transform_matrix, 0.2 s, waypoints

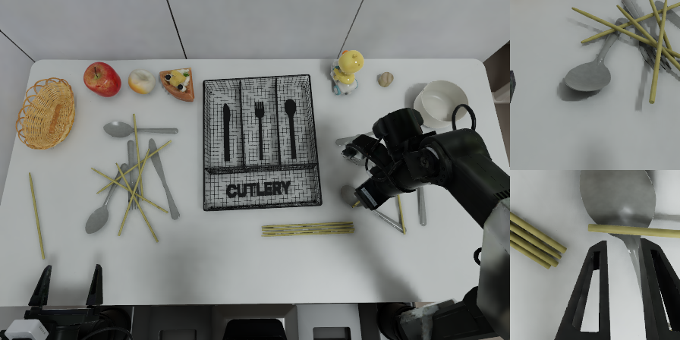R 277 -240 62, 0 14 -99, 59 -80 -12, 14. L 129 336 96, 99 -1 -11, 0 -100 8, 92. Camera 147 1 699, 27 -1 -96, -2 -100 1
right matrix: 0.810 0.587 -0.003 0.277 0.581 -0.801 0.144 -0.240 0.082 -0.118 -0.990 0.062; gripper: 0.014
left matrix: 0.115 -0.001 0.993 0.129 0.084 -0.996 -0.011 0.336 0.990 0.085 -0.115 0.096; gripper: 0.092

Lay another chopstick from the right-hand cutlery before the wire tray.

right matrix: 0.957 0.290 0.012 0.290 0.281 -0.936 0.210 -0.299 0.072 -0.198 -0.978 0.053
